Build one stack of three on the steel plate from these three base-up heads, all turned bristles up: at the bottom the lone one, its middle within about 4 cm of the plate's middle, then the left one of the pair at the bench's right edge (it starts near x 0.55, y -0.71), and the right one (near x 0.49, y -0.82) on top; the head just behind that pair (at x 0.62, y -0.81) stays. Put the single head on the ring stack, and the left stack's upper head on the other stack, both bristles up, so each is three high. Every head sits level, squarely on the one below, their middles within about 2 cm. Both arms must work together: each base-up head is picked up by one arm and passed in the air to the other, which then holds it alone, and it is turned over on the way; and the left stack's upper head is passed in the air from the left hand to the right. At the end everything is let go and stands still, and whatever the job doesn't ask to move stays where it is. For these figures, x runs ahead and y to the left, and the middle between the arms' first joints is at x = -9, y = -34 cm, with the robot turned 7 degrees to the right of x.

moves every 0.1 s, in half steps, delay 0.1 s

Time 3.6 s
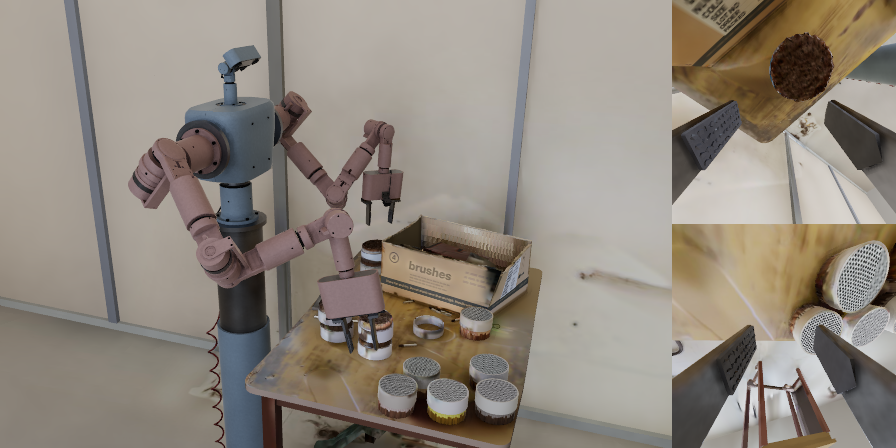C520 R519707591523596485596475488056e438647577 L538696790494600500409494459082e499664774

R542522487485436499500
R540520488489444500500
R536520487489450500500
R526516489491466499500
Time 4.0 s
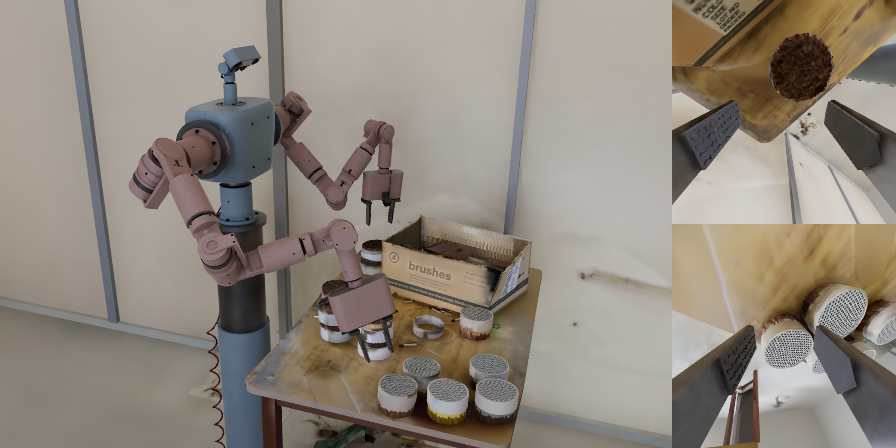C520 R528711590531594489590475536056e438645576 L538696790494600500409494459082e499664774

R516512490496480499500
R505508490498490501500
R499504490
R497504491
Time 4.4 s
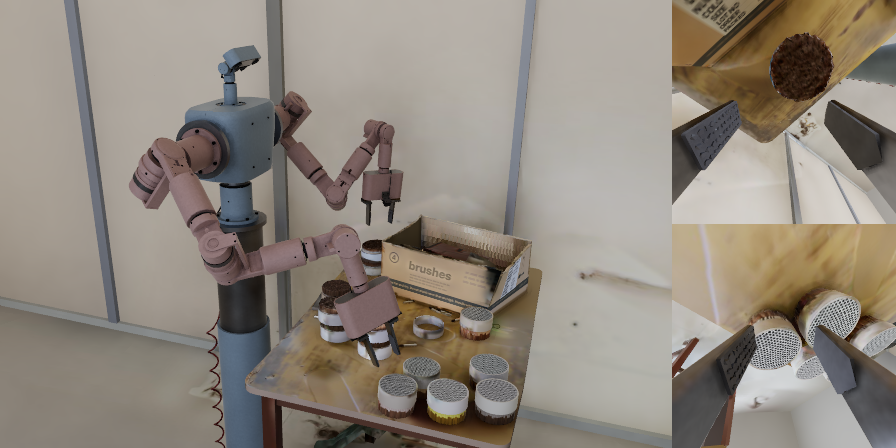C520 R532712590533594491583475549056e438645576 L538696790494600500409494459082e499664774

R497504491
R497504491
R496502495
R499500496
hold
R497520499
R495538498
R493560498500498500500
R493574498
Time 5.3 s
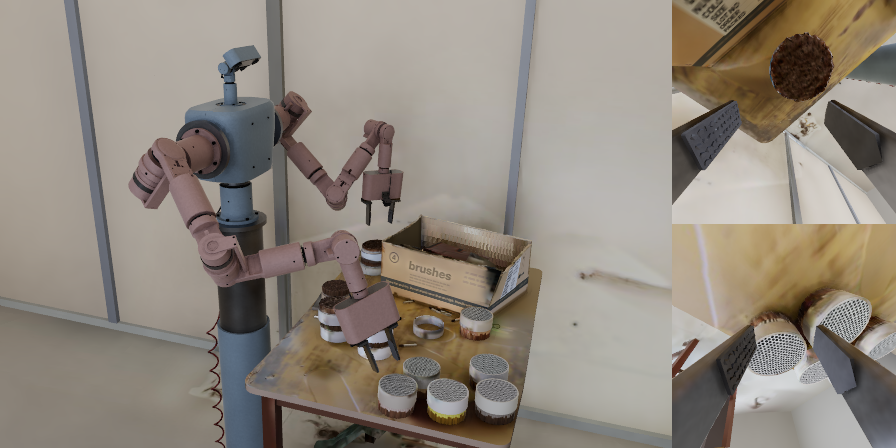C520 R532718589534594491583475549056e437646576 L538696790494600500409494459082e499664774

R495562491
R499544485501498502500
R508522476503504503500
R513506472506514504500
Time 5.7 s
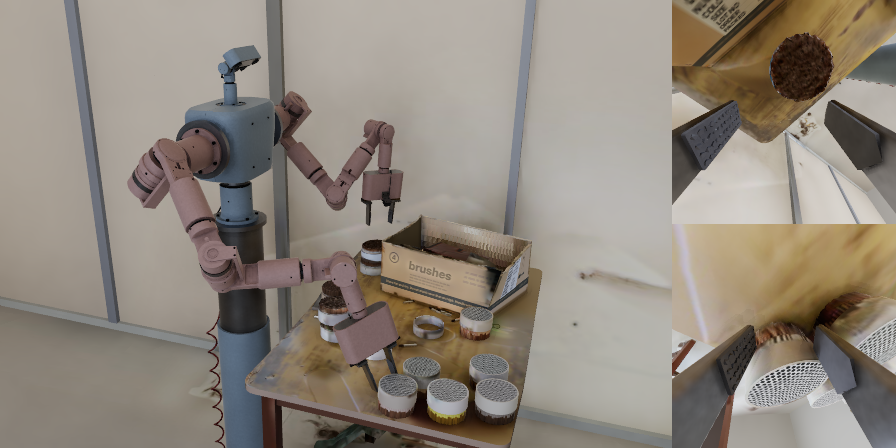C520 R531729586533594491583476550056e436650578 L538696790494600500409494459082e499664774

R515498469507516502500
R514498467506516500500
R509500471504512501500
R505500479502508499500
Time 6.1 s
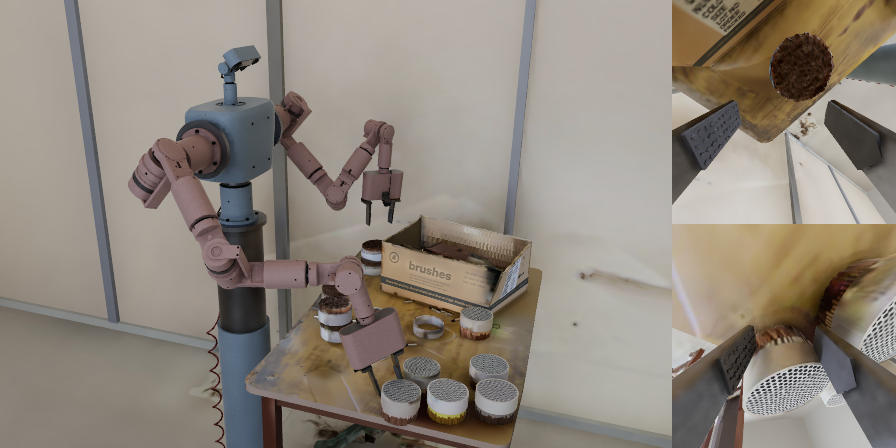C520 R534729581531595493588475540056e439649579 L538696790494600500409494459082e499664774

R500480489
R497462499
R491438522501504504500
R486420543502506506500
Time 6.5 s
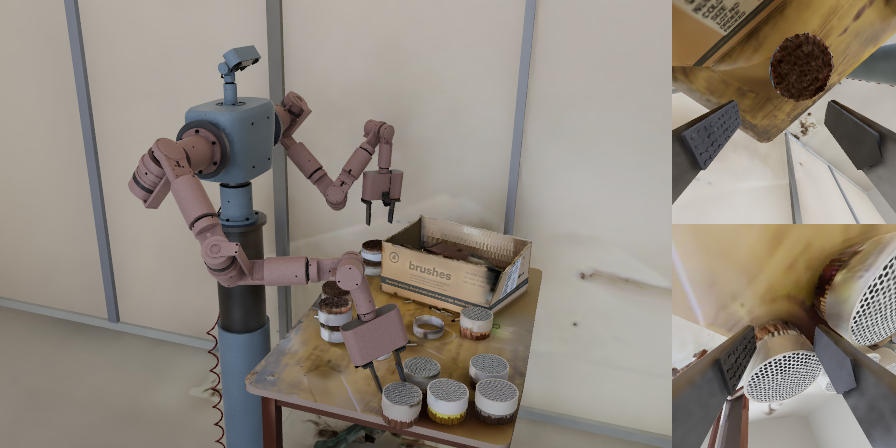C520 R534724580530595492590474536056e440647579 L538696790494600500409494459082e499664774

R477426578504508511500
R465442606507512519500
R464446619507514521500
R465446623507516519500
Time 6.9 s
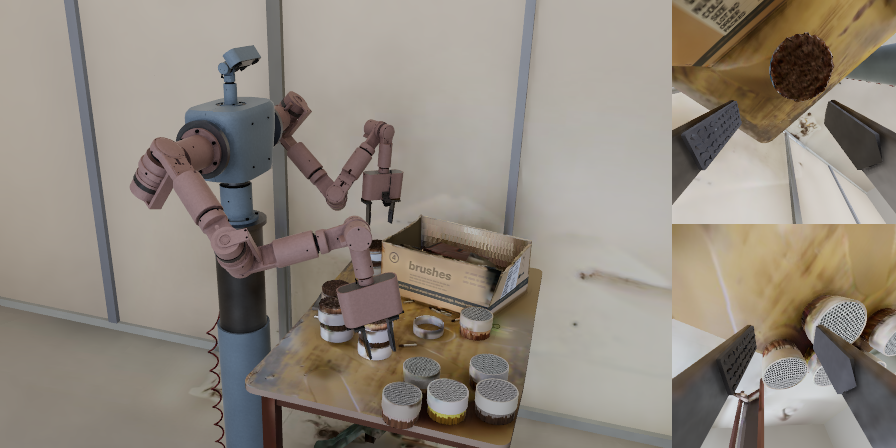C520 R528710597519598494595483526056e446642582 L538696790494600500409494459082e499664774

R468452624508528516500
R470460625509538514500
R473470622508550512500
R476478617508562510500
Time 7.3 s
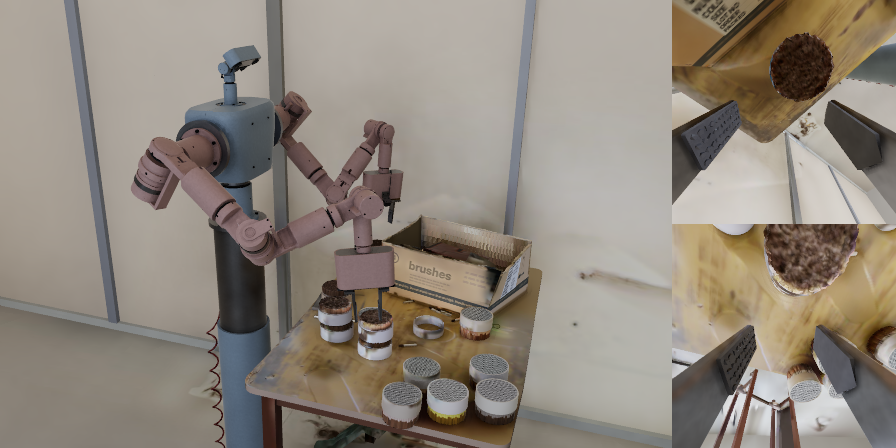C520 R521700623506600497600494498056e456641595 L538696790494600500409494459082e499664774

R478488605506566506500
R482494593503566503500
R486500579503562503500
R488502568503556501500
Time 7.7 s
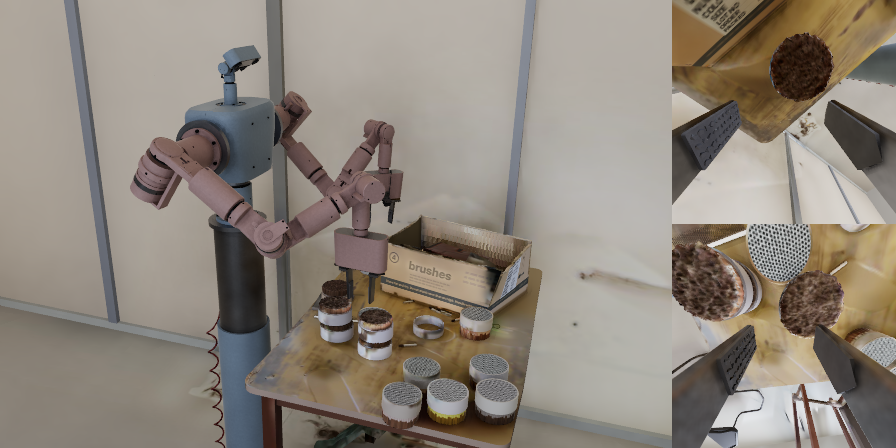C520 R517698643501600500586499448056e461644611 L538696790494600500409494459082e499664774

R491504548501538502500
R496504529500524500500
R499500515500512500500
R498500505
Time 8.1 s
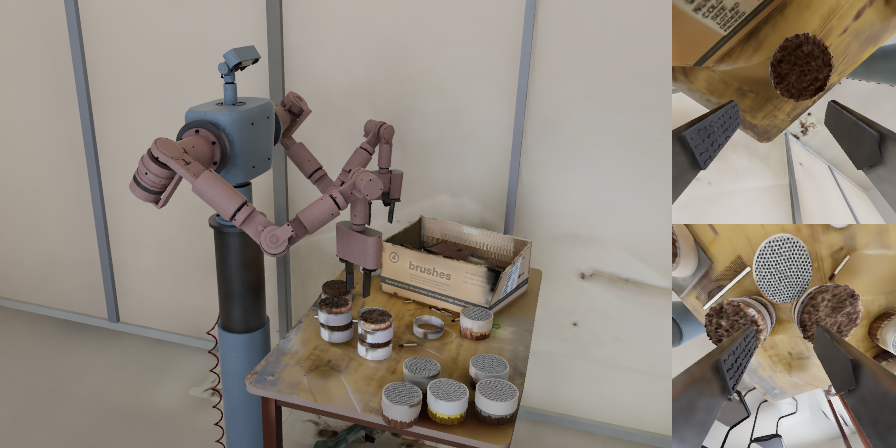C520 R515698652500600500569500427056e462647619 L538696790494600500409494459082e499664774

hold
hold
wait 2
R499512498500500500460
R499522498500500500460
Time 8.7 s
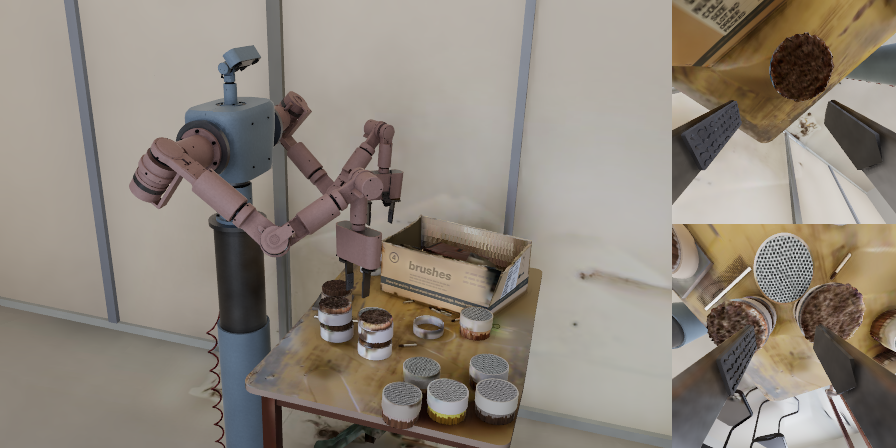C520 R515698653500600500568500427043e462647620 L538696790494600500409494459082e499664774

R499526498500500500470
R500528500500500500484
R499532498
R499534498
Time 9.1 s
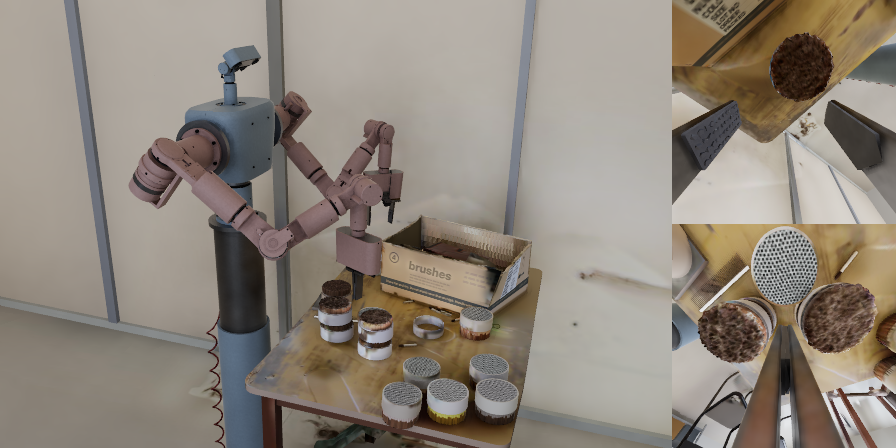C520 R515703653500600501569500427000e461650620 L538696790494600500409494459082e499664774

R498546501
R498556501
R497560499
R497560499
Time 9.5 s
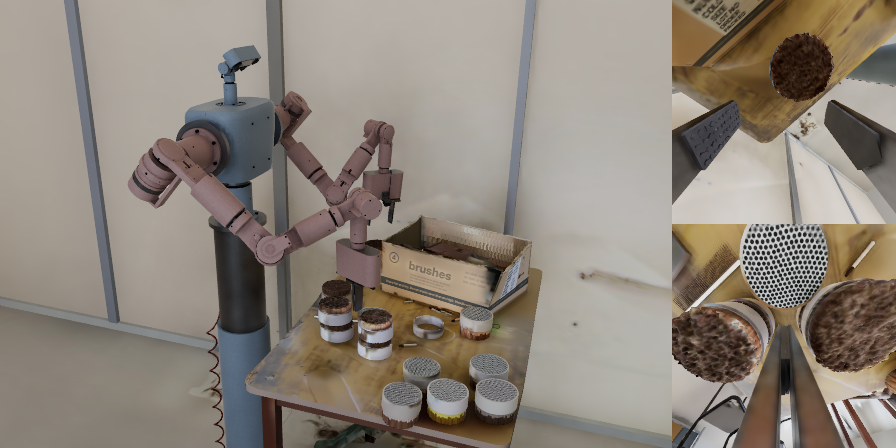C520 R515713653500600501568500427000e458654620 L538696790494600500409494459082e499664774

R498558501
R498556501
R510534509
R520514520
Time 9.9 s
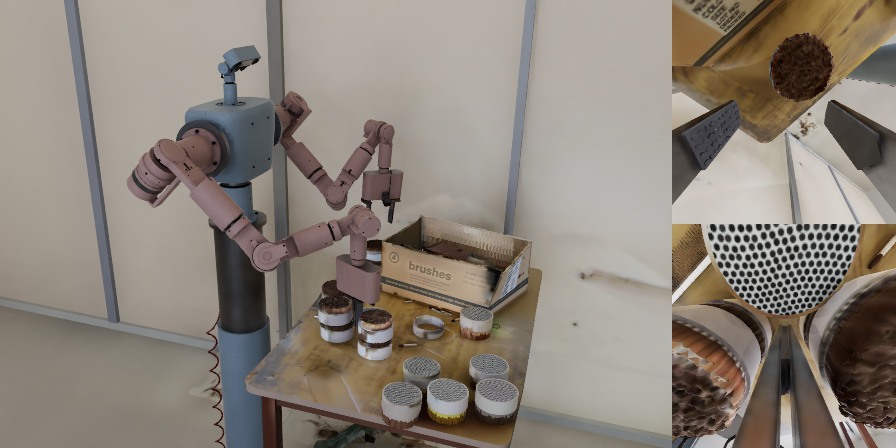C520 R515725653500600500568500427000e455657622 L538696790494600500409494459082e499664774

R527504529
R530500530
R526498527
R523498524
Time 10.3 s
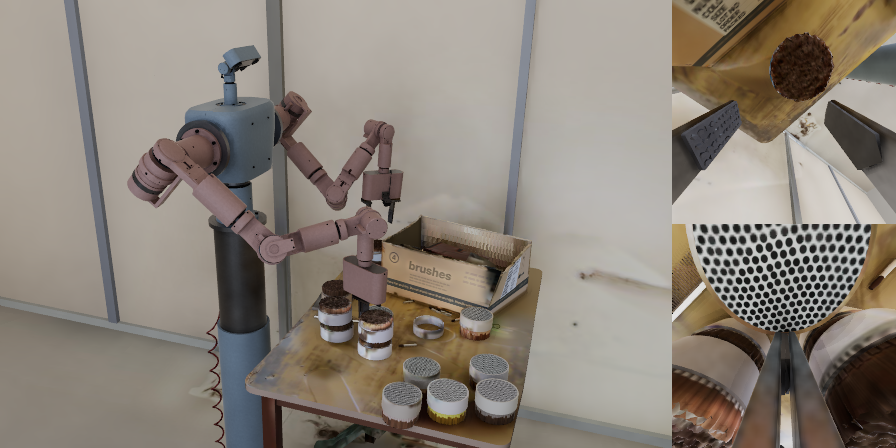C520 R520726658499600500568501427000e458654627 L538696790494600500409494459082e499664774

R514498514
R504498505
hold
hold
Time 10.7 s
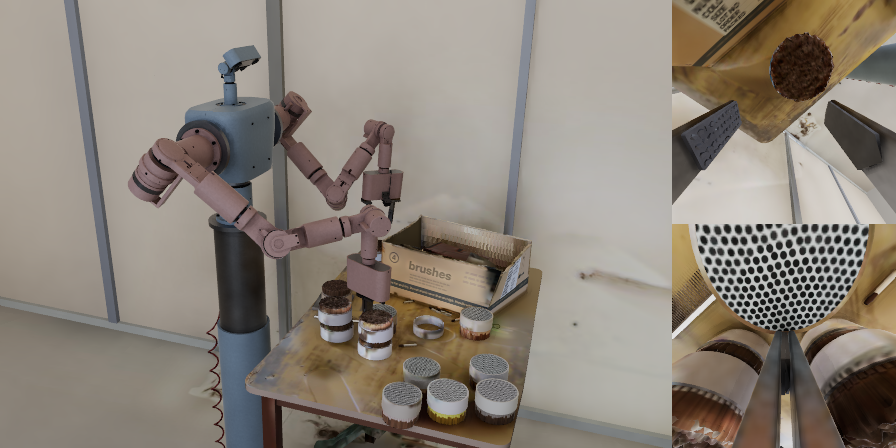C520 R522726660500600500568501427000e460651630 L538696790494600500409494459082e499664774

R509500507500498500540 L500500500500500500486
R518502515502496499540 L500500500500500500486
R522500515501490497535
R521500512501484496517
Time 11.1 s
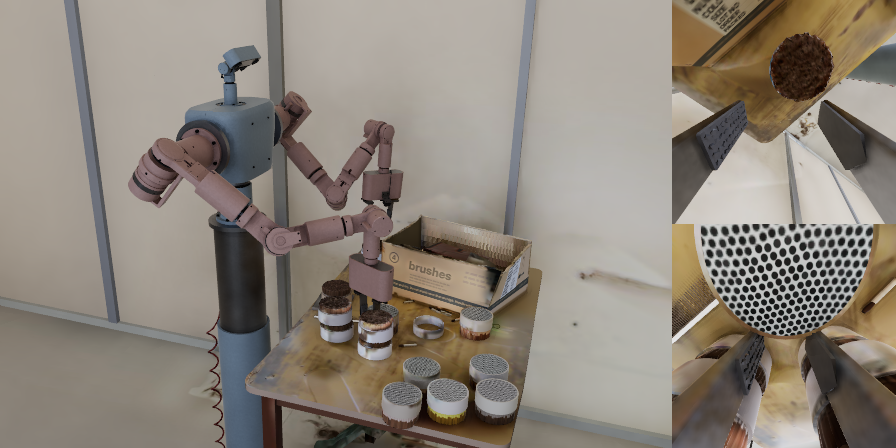C520 R525727662500600501570501429045e461650631 L538696790494600500409494459069e499664774

R519500510502482495505
R518500508503482497500 Le497492486
R520502508501480497500 Le497492484
R521500512501476496500
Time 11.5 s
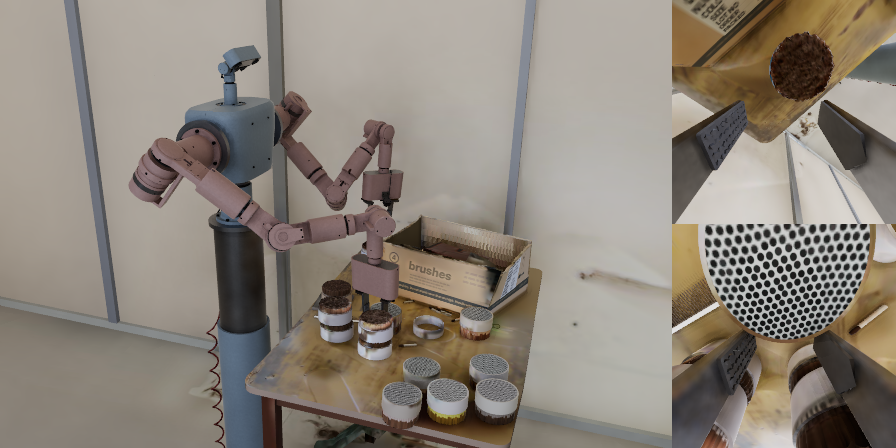C520 R529727663503600502580499439055e463648633 L538697790494600500409494459069e498664773

R523500517502474493500
R526502518504472492500
R524502519501472491500
R523500522501472491500
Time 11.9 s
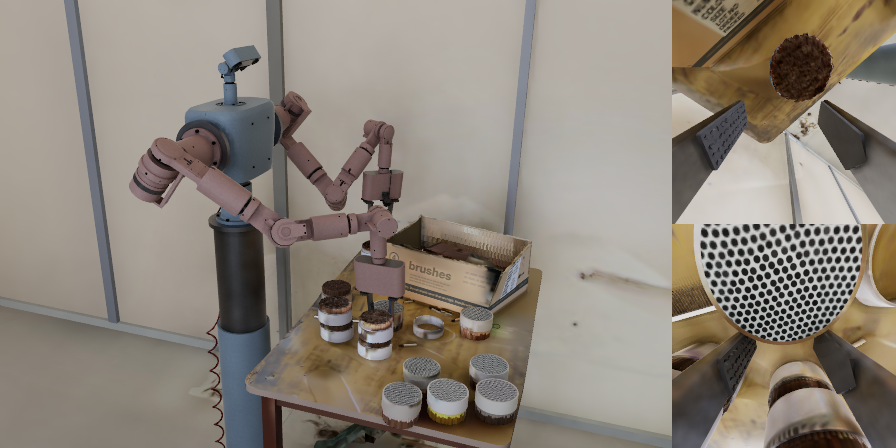C520 R534727667507600504590495457055e464645634 L538697790494600500409494459069e498664772

R517500519502476493500e506486500
R514502516502482495500e506488498
R517502519499476492500
R521502529500470489500
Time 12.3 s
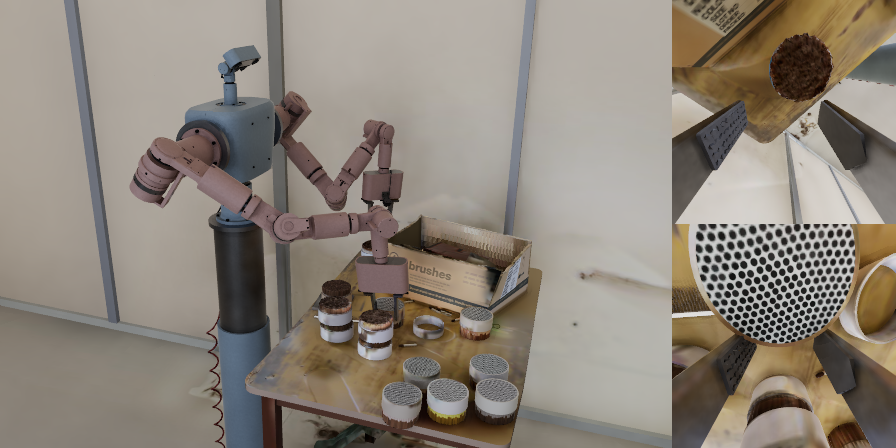C520 R538728671511599507596491475055e465644634 L538697790494600500409494459069e498664772

R520502538502466489500
R516504539500466487500
R513504538500470487500 Le499494490
R509504537500472487500 Le499494490
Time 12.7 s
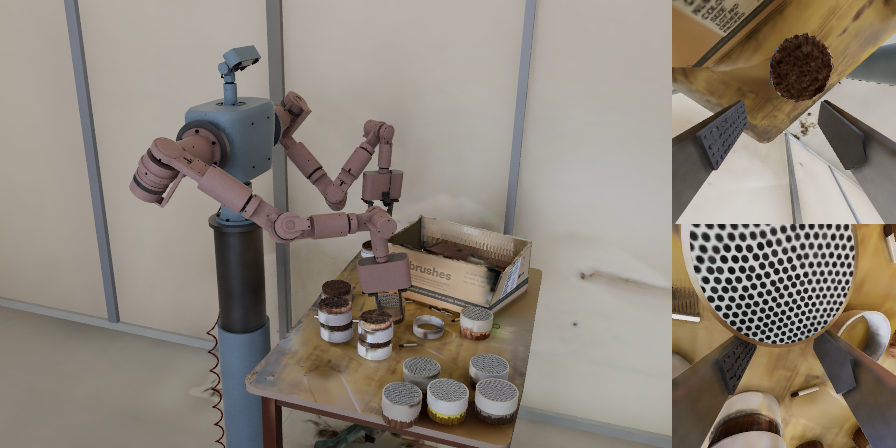C520 R542728678518598511598482499055e464645636 L538697790494600500409494459069e498663772

R507502531500478489500
R503502527499484492500
R501502521500486494500
R502502518501488496500
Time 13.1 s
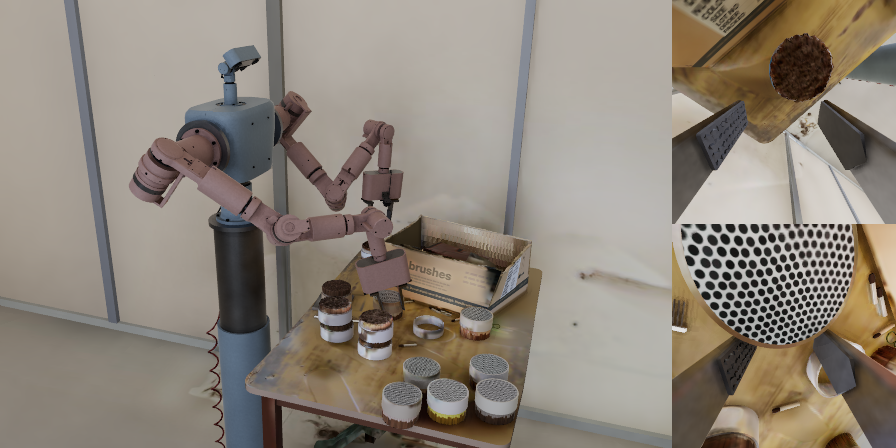C520 R543728684524596514596474515055e463647637 L538697790494600500409494459069e498663771

R503484508 L496502489500508500500
R500464500 L492504477500514500500
R505440483499500490500 L486510454499530498500
R509424471497498480500 L480514437499544496500
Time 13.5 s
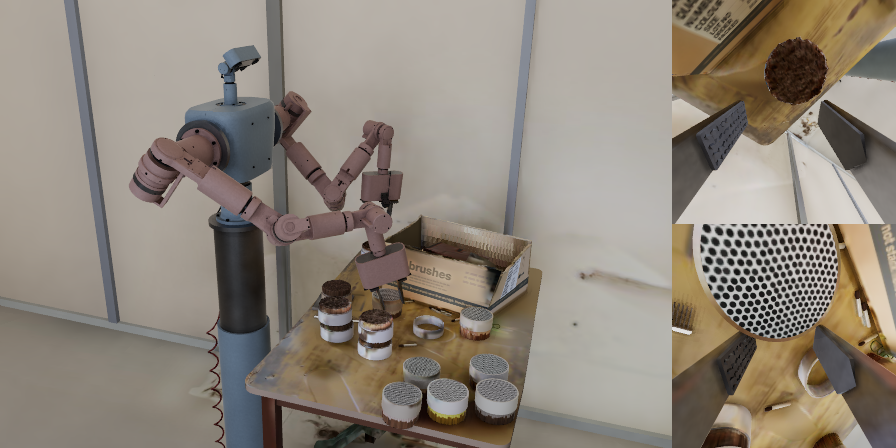C520 R544723686526595515594471519055e463647634 L537697787494600500406495467069e495663769

R512428451494494460500e469532394 L474516422497556497500
R513438434493492443500e445548369 L472518415497566497500
R497448433501486436500 L470518415499568496500e457524498
R487452441509482435500 L471518419499568496500e465526508
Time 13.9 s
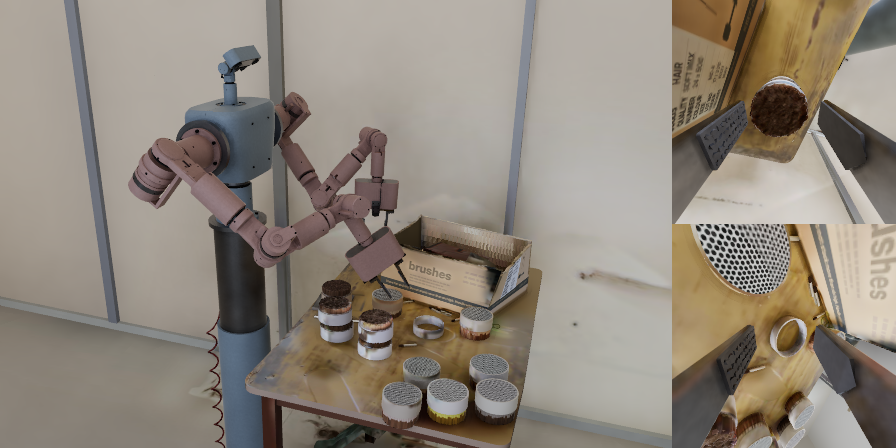C520 R547707677556582515578442523055e454654614 L532700770498600500401498510069e485666764

R477464453516480443500 L473518425499570496500
R473472461519478451500 L474516427499568496500
R475484473515484465500 L474516427499568496500
R480494480512490479500 L474516427497570497500e493518517
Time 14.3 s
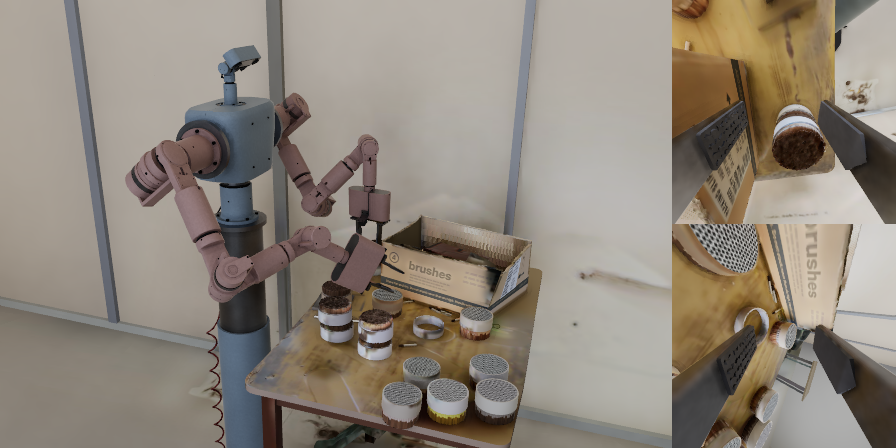C520 R544697669580550533545414523055e432663589 L527703754501600499419501559069e478670765

R483488489512486481500 L476514428497570499500e504518524
R483486487512484479500 L480516431499570496500
R475470477518474472500 L477516430498568494500
R465452472524464466500 L474514427499568496500e508506510
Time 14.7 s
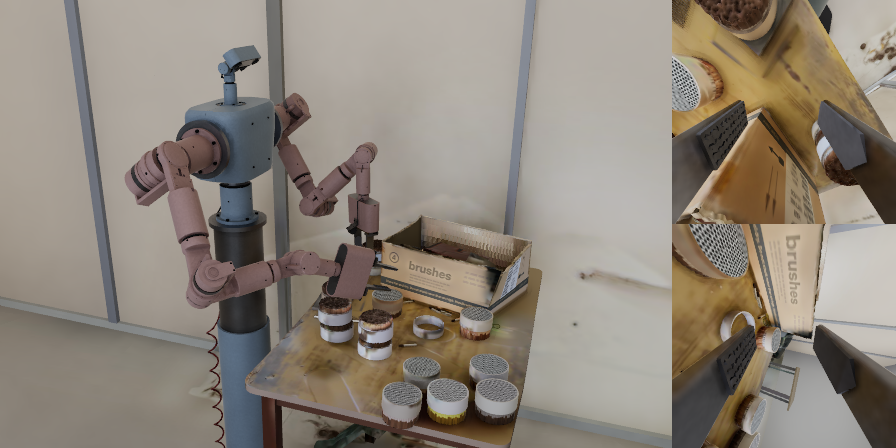C520 R539693668582531549526405518055e424658578 L522707739502600496461504592069e477672767

R459432451522454471500 L473516425499568496500e519504510
R456416448519444476500 L477516423499570496500
R455404446510438481500 L476516420499568496500
R452404449509436488500 L474518414499566496500
